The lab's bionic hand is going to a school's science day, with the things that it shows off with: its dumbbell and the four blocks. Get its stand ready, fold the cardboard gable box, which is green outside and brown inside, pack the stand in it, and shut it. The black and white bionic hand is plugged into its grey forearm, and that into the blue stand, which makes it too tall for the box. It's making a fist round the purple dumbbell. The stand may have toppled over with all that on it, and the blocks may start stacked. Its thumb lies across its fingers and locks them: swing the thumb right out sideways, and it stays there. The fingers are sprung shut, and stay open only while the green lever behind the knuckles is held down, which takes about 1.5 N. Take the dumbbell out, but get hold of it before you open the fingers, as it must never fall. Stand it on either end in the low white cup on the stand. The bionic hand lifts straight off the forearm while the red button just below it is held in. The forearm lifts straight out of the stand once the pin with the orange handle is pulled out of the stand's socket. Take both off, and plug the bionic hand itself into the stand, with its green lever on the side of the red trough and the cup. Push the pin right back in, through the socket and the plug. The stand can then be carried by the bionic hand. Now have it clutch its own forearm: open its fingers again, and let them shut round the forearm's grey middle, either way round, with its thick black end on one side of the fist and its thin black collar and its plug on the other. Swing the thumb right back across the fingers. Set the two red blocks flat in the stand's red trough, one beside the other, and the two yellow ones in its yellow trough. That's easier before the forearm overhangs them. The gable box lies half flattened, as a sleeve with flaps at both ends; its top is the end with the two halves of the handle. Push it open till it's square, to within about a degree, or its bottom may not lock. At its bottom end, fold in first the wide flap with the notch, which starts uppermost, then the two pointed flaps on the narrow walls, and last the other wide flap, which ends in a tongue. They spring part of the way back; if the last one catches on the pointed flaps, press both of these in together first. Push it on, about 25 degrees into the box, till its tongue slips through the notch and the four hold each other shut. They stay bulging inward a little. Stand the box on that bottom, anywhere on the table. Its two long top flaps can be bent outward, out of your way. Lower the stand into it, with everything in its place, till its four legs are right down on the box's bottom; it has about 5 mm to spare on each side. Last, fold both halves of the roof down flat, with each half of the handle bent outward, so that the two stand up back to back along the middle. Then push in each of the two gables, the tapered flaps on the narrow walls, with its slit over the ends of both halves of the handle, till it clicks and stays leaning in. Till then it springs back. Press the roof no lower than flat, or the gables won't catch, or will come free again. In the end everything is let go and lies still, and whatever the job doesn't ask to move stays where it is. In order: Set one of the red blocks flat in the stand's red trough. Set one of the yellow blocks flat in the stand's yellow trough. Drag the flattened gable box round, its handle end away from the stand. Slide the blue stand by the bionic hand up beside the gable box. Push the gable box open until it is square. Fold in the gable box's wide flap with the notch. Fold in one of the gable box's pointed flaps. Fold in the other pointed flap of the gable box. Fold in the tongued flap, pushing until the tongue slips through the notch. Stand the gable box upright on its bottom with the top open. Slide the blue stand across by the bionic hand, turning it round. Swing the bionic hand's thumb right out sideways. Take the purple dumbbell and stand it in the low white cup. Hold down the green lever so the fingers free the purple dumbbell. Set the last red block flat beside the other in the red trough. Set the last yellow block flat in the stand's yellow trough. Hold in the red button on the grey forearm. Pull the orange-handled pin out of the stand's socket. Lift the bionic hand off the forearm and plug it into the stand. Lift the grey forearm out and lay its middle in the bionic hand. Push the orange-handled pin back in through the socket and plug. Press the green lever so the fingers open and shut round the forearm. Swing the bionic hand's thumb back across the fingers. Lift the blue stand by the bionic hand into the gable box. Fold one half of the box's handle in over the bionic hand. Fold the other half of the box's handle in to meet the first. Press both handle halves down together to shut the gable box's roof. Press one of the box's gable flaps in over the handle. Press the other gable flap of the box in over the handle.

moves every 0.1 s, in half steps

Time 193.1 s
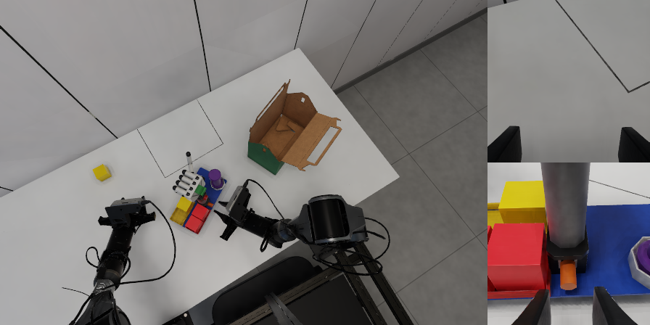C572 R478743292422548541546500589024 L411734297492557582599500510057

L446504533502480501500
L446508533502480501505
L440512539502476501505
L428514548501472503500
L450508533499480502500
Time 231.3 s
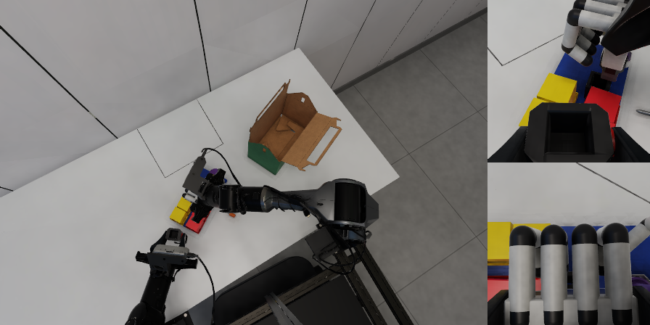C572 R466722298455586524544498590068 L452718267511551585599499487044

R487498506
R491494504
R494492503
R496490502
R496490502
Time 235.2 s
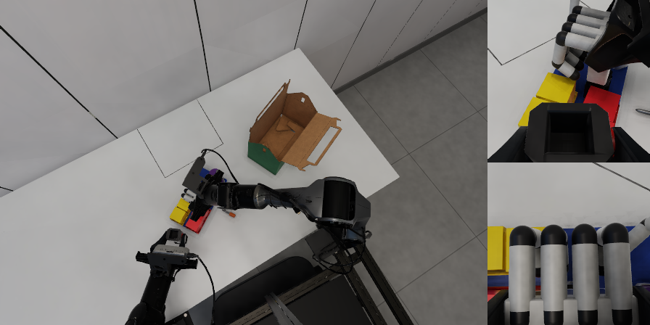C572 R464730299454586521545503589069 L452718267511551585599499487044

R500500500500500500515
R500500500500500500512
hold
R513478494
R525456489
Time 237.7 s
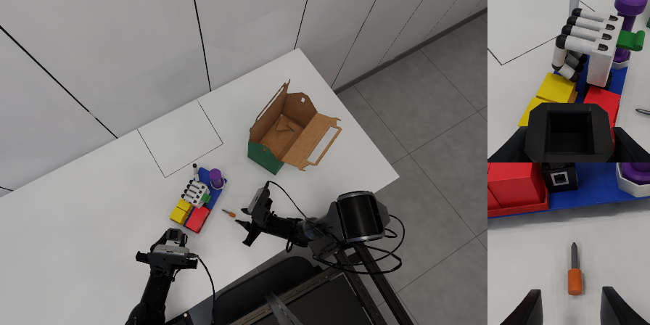C572 R497746285426561529546513588032 L452718267511551585599499487044

R500518504519502500494
R496518502519502500500
R494514503520502502500
R491512504520500502500
R492508505515500502500
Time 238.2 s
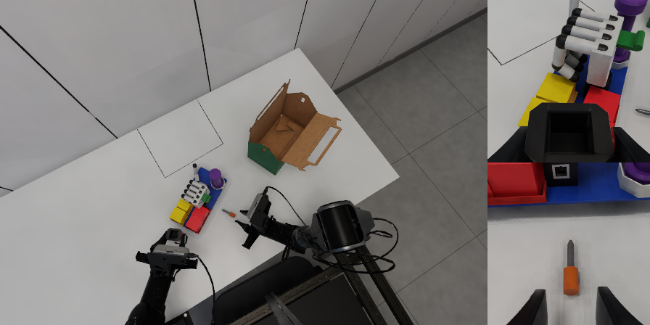C572 R496749285426557536545502589028 L452718267511551585599499487044

R495504504509502501500
R498500503
hold
hold
hold
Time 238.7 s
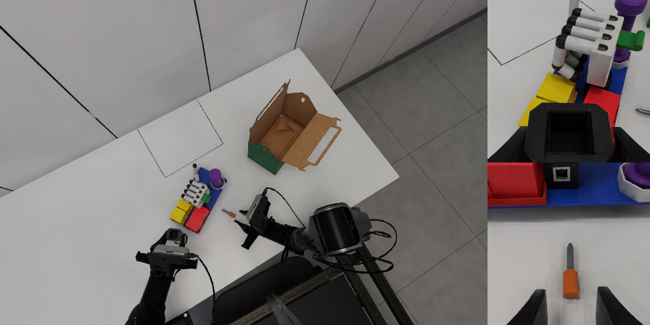C572 R496749285426556537545500589028 L452718267511551585599499487044

hold
hold
hold
hold
R492510505
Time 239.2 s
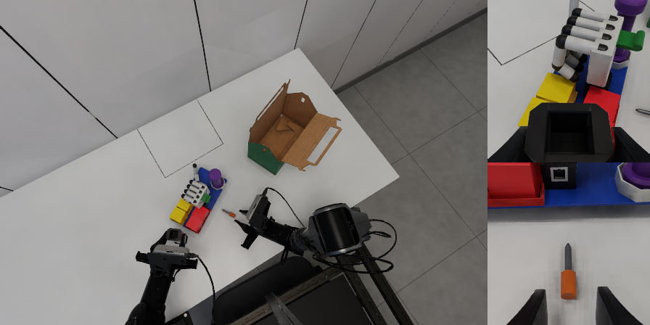C572 R496750285426556538546500589028 L452718267511551585599499487044

R483520509
R478526510
R475526511496502502500
R473526510
R473526510
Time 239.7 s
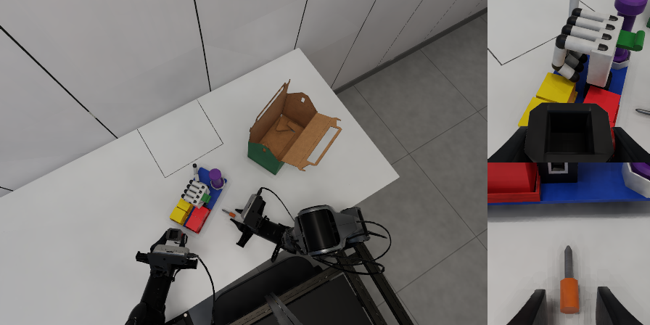C572 R491755287427556539547499588028 L452718267511551585599499487044

R482518508
R491508504
R496502502
hold
hold
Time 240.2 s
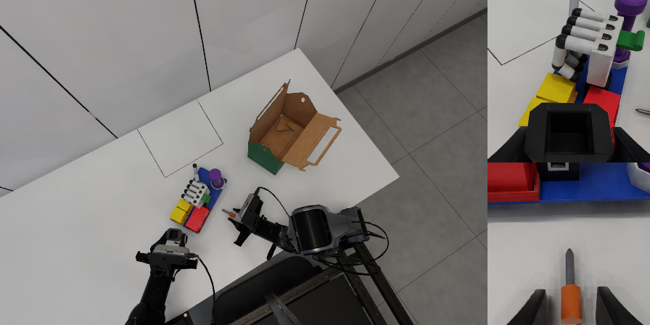C572 R490757288427556539547499589028 L452718267511551585599499487044

hold
R497500501499500502472
R498500499500500500472
R500500500500500500487
R500500500500500500490
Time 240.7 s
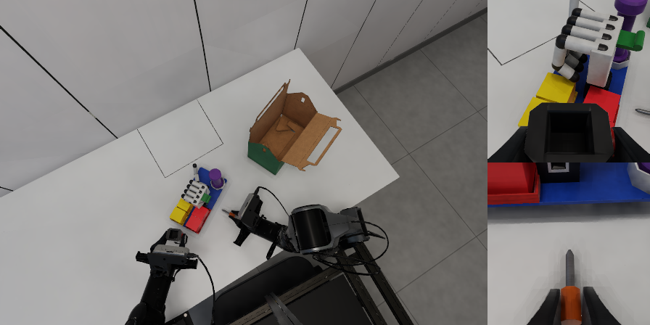C572 R490757288426556539546500589011 L452718267511551585599499487044

R500500500500500500490
R500500500500500500490
R500482500
R501464498
R500450500
R502448504
R492468509504500500490
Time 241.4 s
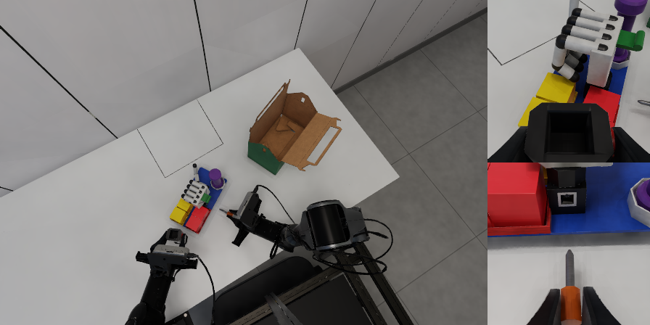C572 R488749287425554538545501589011 L452718267511551585599499487044

R483486513505500503490
R476494514505500508490
R482496508503500506490
R483496506503498506490
R483498506503498506490
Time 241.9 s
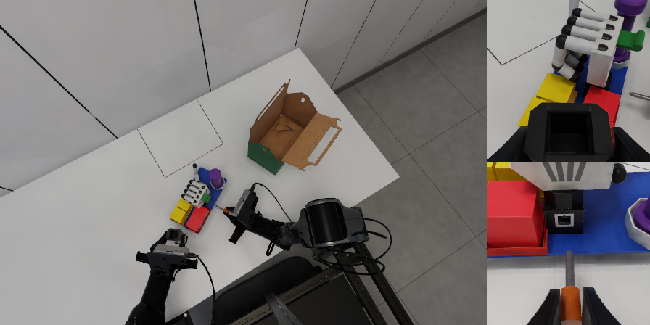C572 R485748290423551539546500589011 L452718267511551585599499487044

R480498507503500506490
R481498505503500506490
R481498505503498506490
R483498506503498506490
R486498504
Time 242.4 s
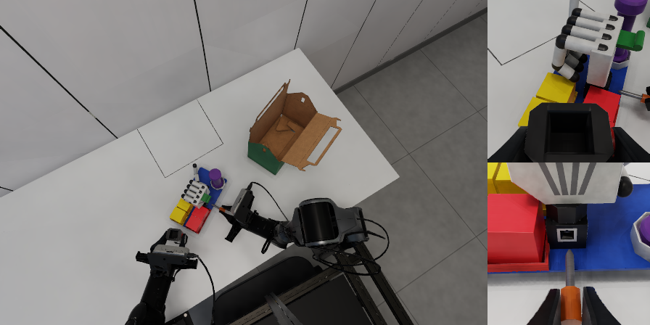C572 R481748291421547540545500589011 L452718267511551585599499487044

R492498502
R497498501
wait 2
R494498503
R491498504
R491498504
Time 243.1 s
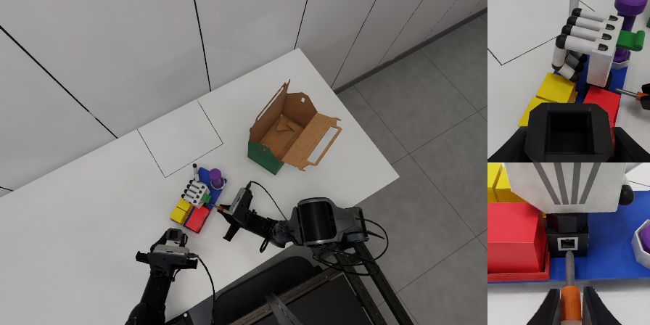C572 R480748291421546540545501589011 L452718267511551585599499487044

R496500500
R495502501501498498490
R491504504
R485504505
R485504505
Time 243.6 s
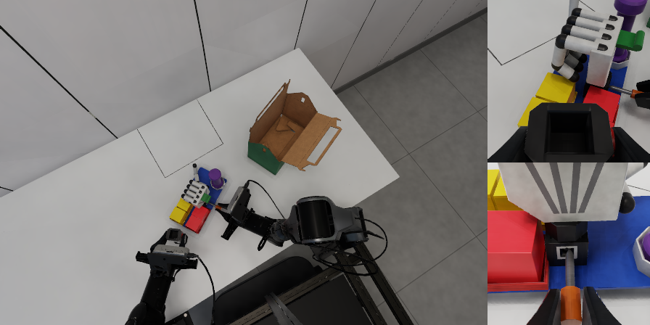C572 R478748292420545540545501589011 L452718267511551585599499487044

R483502506
R483500506
R486498504
R491498504
R496498502
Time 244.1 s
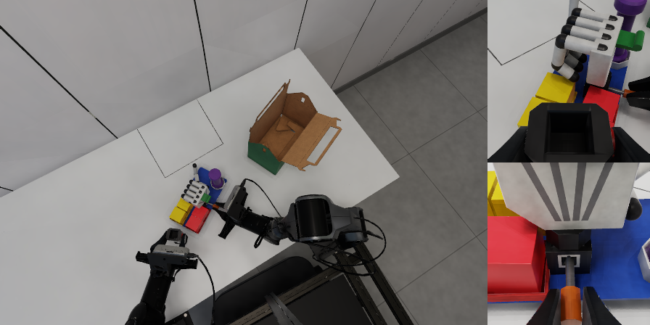C572 R476748293420546539545501589011 L452718267511551585599499487044

hold
hold
hold
hold
R491498504
R484496507
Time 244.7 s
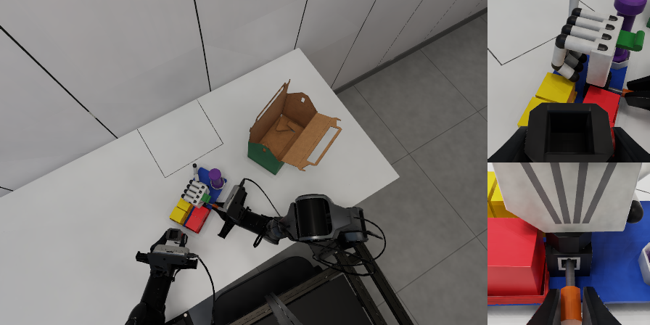C572 R476748293421546539544500590011 L452718267511551585599499487044

R487498506
R487498506
R485498505
R484498507
R484498507
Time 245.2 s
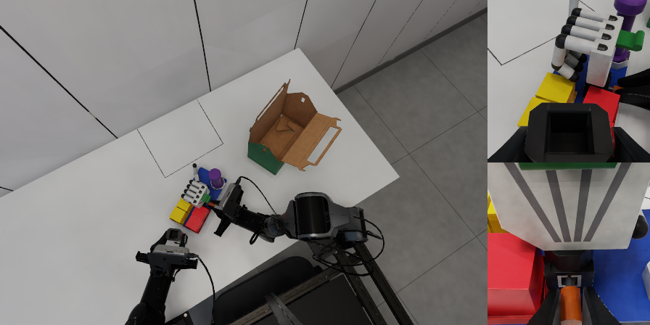C572 R472748295421546539545500590011 L452718267511551585599499487044

R484500507
R484498507
R491498504
R495498501
R495498501
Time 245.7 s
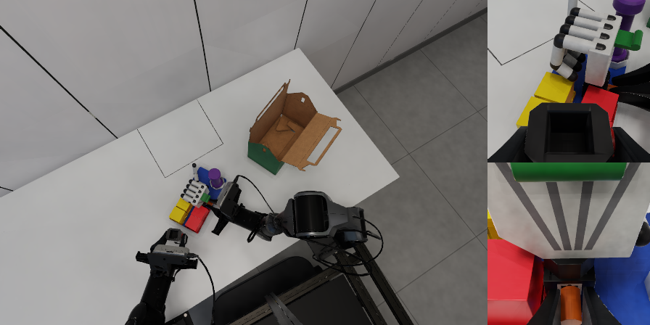C572 R471748296421547539544500590011 L452718267511551585599499487044

R495498501
R496498502
R497498501
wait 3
R498498499502500501514 L470492496502492489490
R500500500500500500511 L442486491502482480490
R500500500500500500508 L450488491502484480490
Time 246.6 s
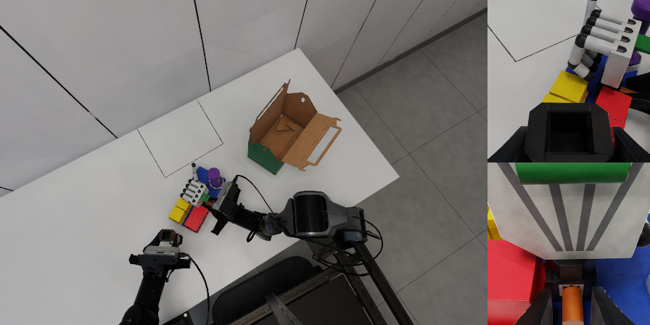C572 R470748296421546539544500590022 L446718266508551586600493494044

L448486490503484476490
L437480493505478473490
R516492493 L425474493508472467490
R531484486 L426474496507472465490
R539456481500494500494 L431478499508472467490
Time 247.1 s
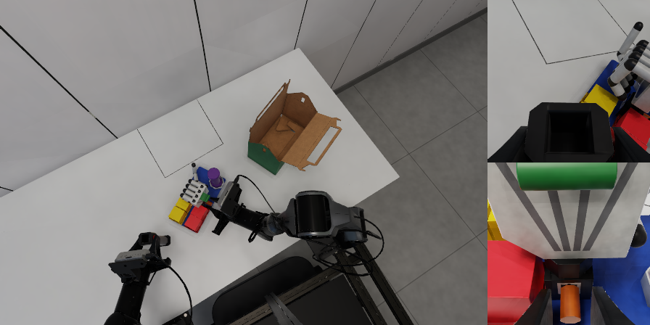C572 R472746296420545539544500590020 L433715264503547588596473511044

R540436480501486498494 L439480501507474469490
R531444483501486498500 L453484500504480477490
R525444482500480496492 L461486503503482479490
R523440485500476493492 L463490504503480479490
R522432487500472493500 L462488505506478478490
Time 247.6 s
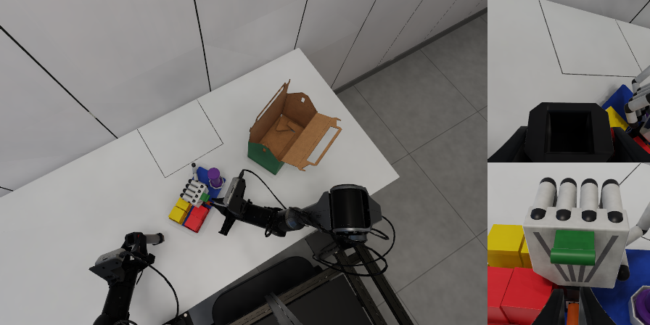C572 R475732294415542532536501593007 L425714264499546589587457523044

R512432491501470494493 L456488507506474474490
R503436495501470494493 L448486509508470467490
R484462504499480495500 L448488513509466466490
R470486512499490495500 L450490514508464463490
R479504508497496494500 L462492510505474475490
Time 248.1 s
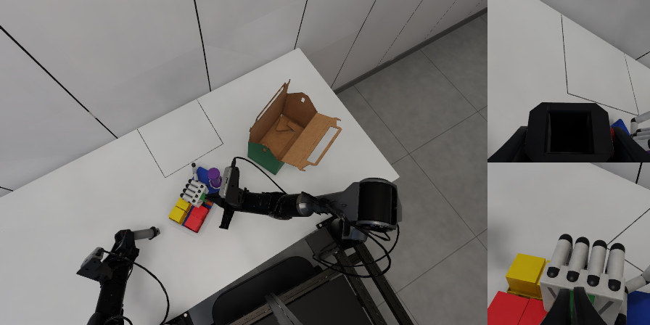C572 R472718295411541518520499598000 L416713266492543590568437537044

R494514503497498494500 L475494506503484488490
R504518498497500494500 L478496510504482486490
R506518497497500494500 L475498515504474477490
R506516497497500494500 L472500520507466469490
R506514497497500494500 L471502522507464465490
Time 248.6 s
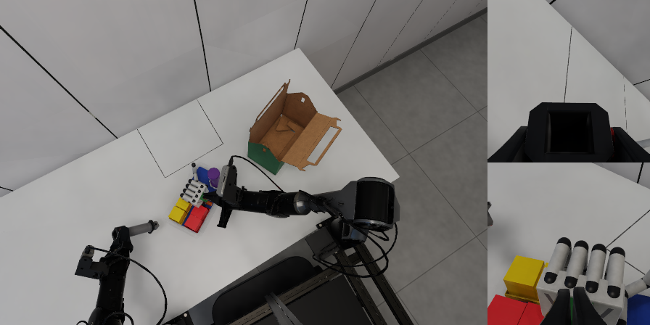C572 R471718295411542518519499598000 L414714268486543589551426544044

R504514498497500494500 L476504525507464465490
R504510498 L480504525505464464490
R503506499 L487506530505464464490
L491508532507464465490
L498514534507464465490
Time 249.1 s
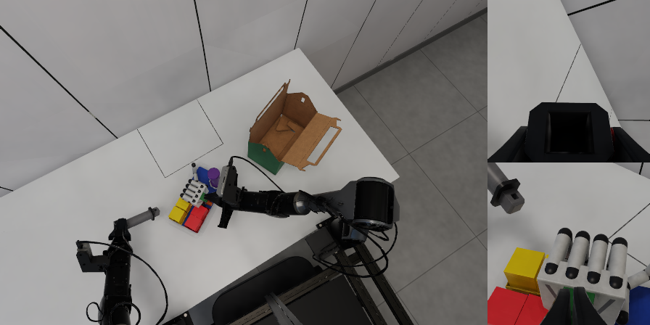C572 R471720295412545517519500598000 L413717274477545586519415549044

L504514537507464465490
L509516540506464466490
L515518541504464465490
L521520543504466465490
L526522546505466464490
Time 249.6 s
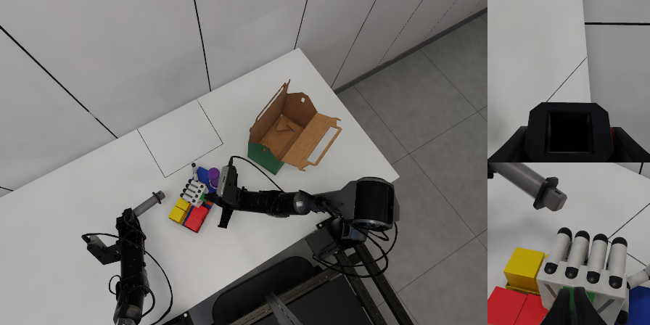C572 R471720295412545517519500598000 L417722282469549581485413547044

L536526549505466464490
L541526552507466465490
L545524554508468467490
L540518550507472472490
L535514544506478478490
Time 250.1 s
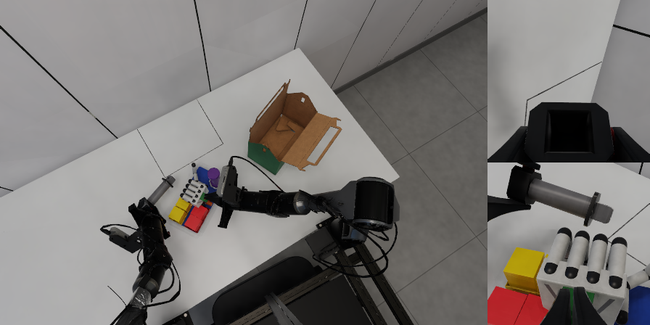C572 R471720295412545517519500598000 L426729291465556575455420539044

L530510536506482482490
L525506529505486487490
L522504525505488491490
L517502522504492493490
L514500520504494493490
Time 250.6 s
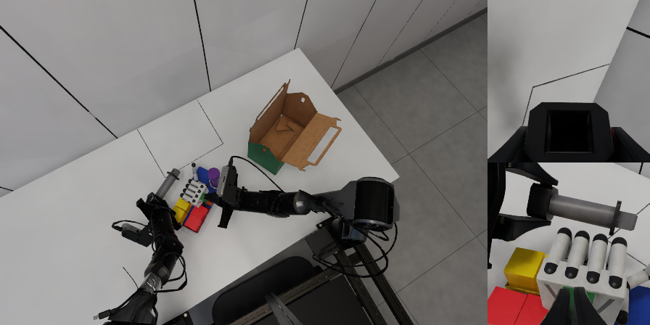C572 R471720295412545517519500598000 L431733296463558572445424533044

L513498517504494493490
L515498518504494493490
L515498518504494493490
L513498517504494493490
L509494512504496498490
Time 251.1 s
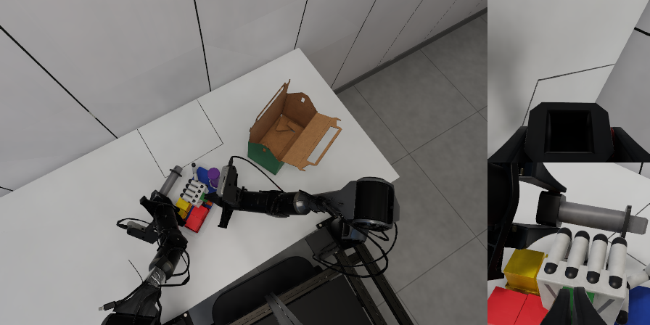C572 R471720295412545517519500598000 L433734298463559571440426530044

L504492509
L502492508
L502492508
L503492506
L503490506
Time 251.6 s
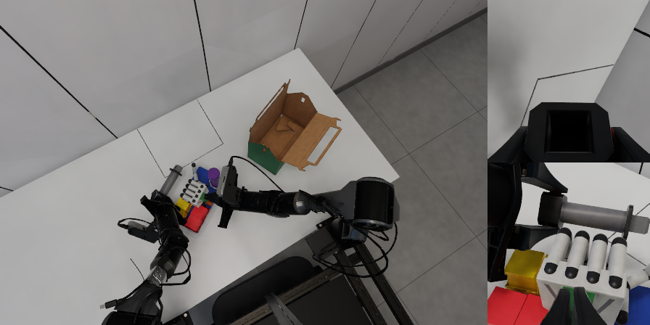C572 R471720295412545517519500598000 L433734298462559571440426529044

L501492505
L501494503
L501496503
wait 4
R496512500501500503500
R490524501
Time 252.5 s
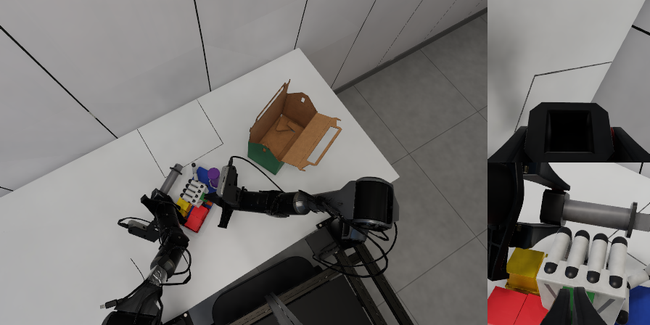C572 R471721295412545517519500598000 L434733299462558572440425529044

R493532500
R497536501
R497534501
R495538501
R490540506 L510500494501502498490
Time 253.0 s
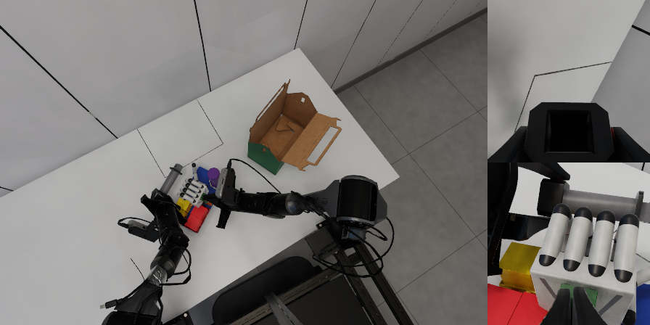C572 R469727295411543517519500598000 L434733299462558572440425529044

R486538508 L522502490
R489526507 L532504484500504496490
R494516506 L537508477
R496506502 L541508471
R496504502 L545508466
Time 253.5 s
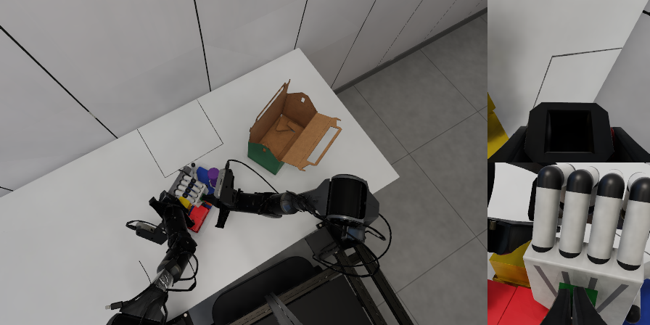C572 R468730296412544517519500598000 L440733297465558573440426530044

R496504502 L530506473
R496504502 L528504477
R498504503 L529504478
R498504503 L531504479
R501504503 L524504479
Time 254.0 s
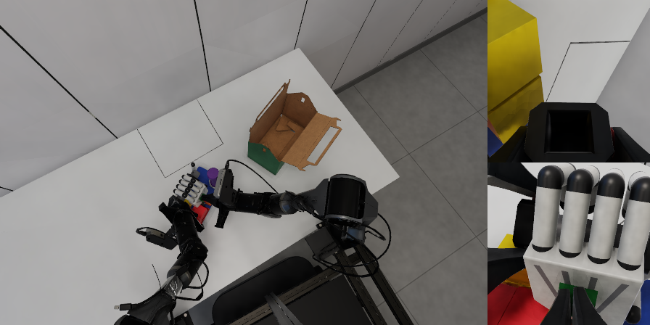C572 R468730296411543517519500598000 L448733293465558573439426529044

L517502482
L514502485
L507504488
L507502488
L509502489
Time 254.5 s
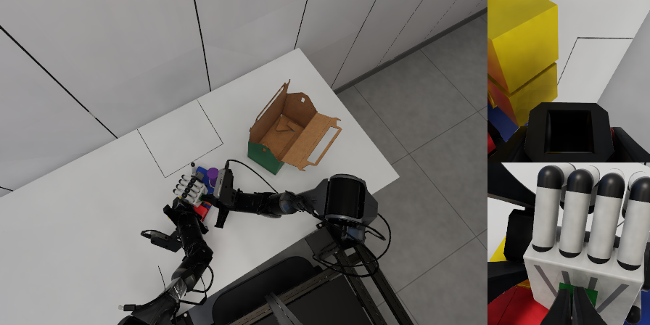C572 R468730296411543517519500598000 L451733292465558573439426529044

L512500488
L509502489
L505502491
L501502494
L502502497
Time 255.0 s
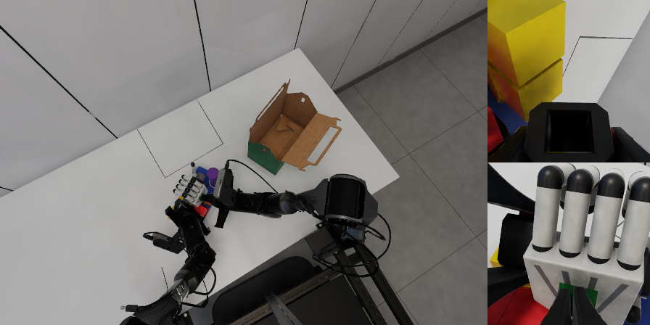C572 R468730296411543517519500598000 L453733291464558573439426529044

L502502497
L502502497
L502502497
L502502497
L502504497
L502504497
L501502498
L501502498
L503502499
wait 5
R508492498
R516482493
R517472491
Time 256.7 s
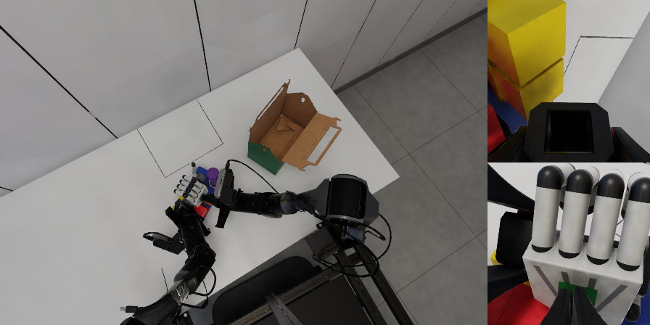C572 R469730296412544517519500598000 L453733290464558573440426529044

R515462490
R510454492
R505448491
R503444490
R501440491
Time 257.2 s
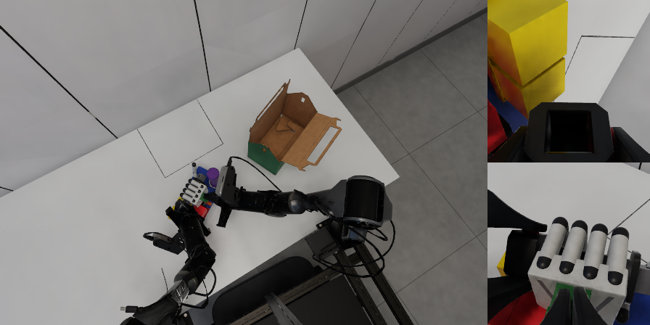C572 R470723296413545518520500598000 L453733290464558573440426530044

R501454491
R499464490
R496470491503498506500
R493470491502498508500
R493470491502498508500
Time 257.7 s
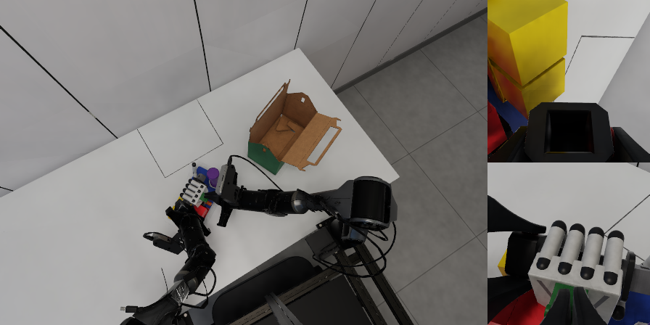C572 R471722296413547518520500598000 L453733290464558573440426530044

R494470490502498508500
R495474492503498506500
R495482492
R496492495
R498498496
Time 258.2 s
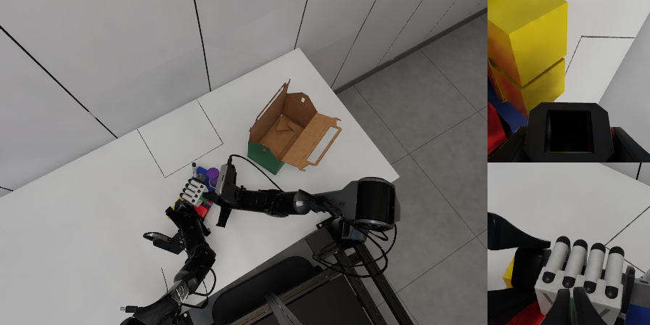C572 R470718296412544518520499598000 L453733290464558573440426530044

hold
hold
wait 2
L500502500500500500516
L500502500500500500516
L512484477504504498514
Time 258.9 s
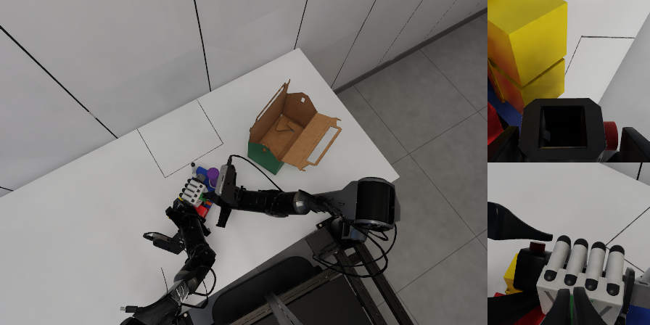C572 R470718295412544518520499598000 L453733290465558573440426530059

L522466455505508496500
L530450441508512495500
L528444437509512496500
L516442470507522504496
L506440501506532513500
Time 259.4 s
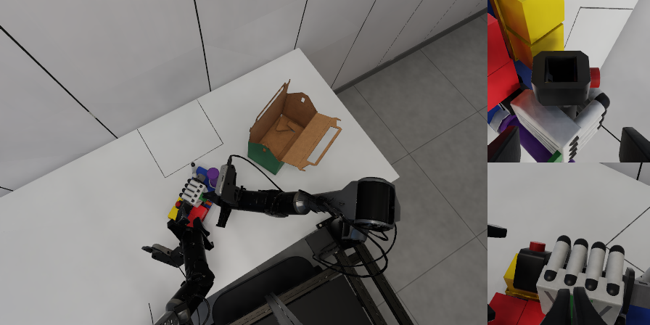C572 R470718295412544518520499598000 L459722282475555580442426533057

L504446525505540519493
L506450536503544523495
L509452540503544527494
L511452541504544528500
L510456538503542530495
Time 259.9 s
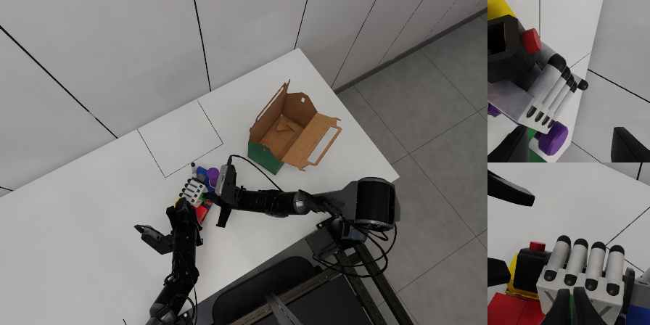C572 R470718295412544518520499598000 L459714288490551585465418545047

L508460537502542532500
L508464537501540533495
L507468535503540534500
L507474535501540533495
L506480534500538535500
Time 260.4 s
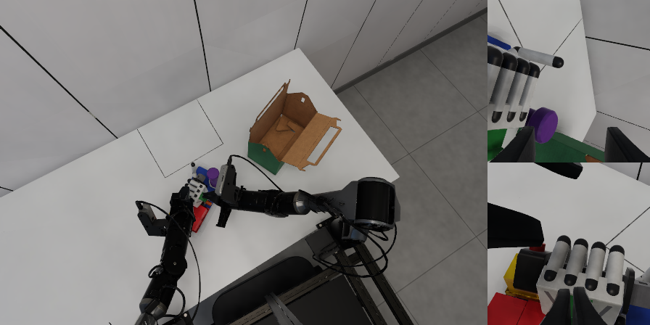C572 R470718295412544518520499598000 L459708295502550587494413550040

L507486535497538536495
L507488532497538536500
L507490532497538536495
L505492531496538535500
L505496531496538535495
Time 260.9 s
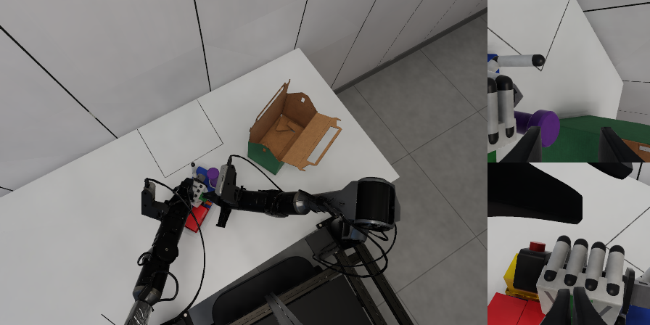C572 R470718295412544518520499598000 L461705302513553584530417548032

L505496531497536533500
L503500530497536533500
L503500530497536533500
L503502530497538533494
L504504528497538533494
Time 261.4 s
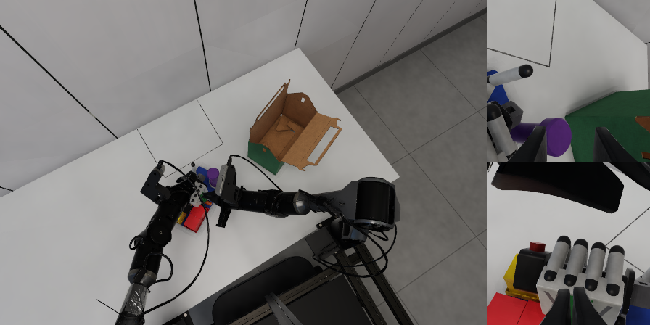C572 R470718295412544518520499598000 L461705308521559578559429538026

L503506527497538533495
L503508527497538533500
L503508527497538533500
L503510527497538533500
L501512526495538532494
